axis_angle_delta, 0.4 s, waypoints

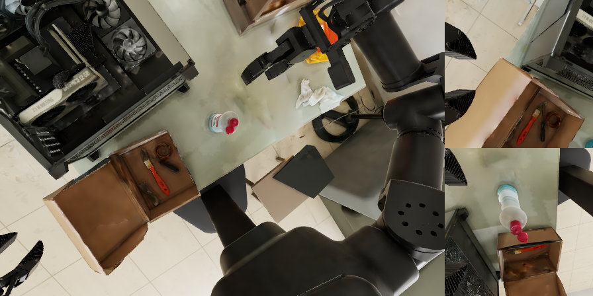R 353 -226 309, -15 56 -81, 18 82 54, 100. L 289 408 325, 16 -25 -96, -85 -53 0, 42. Camera 361 21 870, -20 -15 -97, -48 -85 24

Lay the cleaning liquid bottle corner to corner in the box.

right position: -4.2 2.2 -11.0; rotation: 0.30 0.84 -0.46 61.5; gripper: 10.0
left position: 0.0 0.0 0.0; rotation: -0.16 -0.79 -0.59 0.1; gripper: 4.2
